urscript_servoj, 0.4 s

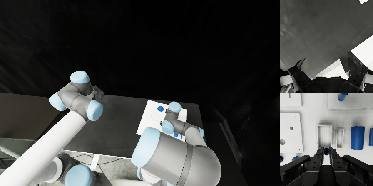R joints -203 -97 139 -133 -90 -8, 364 -262 74, 0 -1 -100, -27 -96 0, 11. L joints -204 -117 115 -90 -89 18, 336 247 307, 3 0 -100, -68 -74 -2, 85. Camera -127 -43 964, 70 1 -71, 3 -100 3
servoj([-3.5467, -1.6871, 2.4311, -2.3154, -1.5754, -0.1357]) # right
rq_move(222) # right
servoj([-3.5692, -2.0354, 2.0153, -1.5699, -1.5576, 0.3129]) # left
rq_move(0) # left

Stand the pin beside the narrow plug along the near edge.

servoj([-3.6336, -1.7194, 2.6029, -2.4528, -1.5758, -0.2226]) # right
rq_move(255) # right
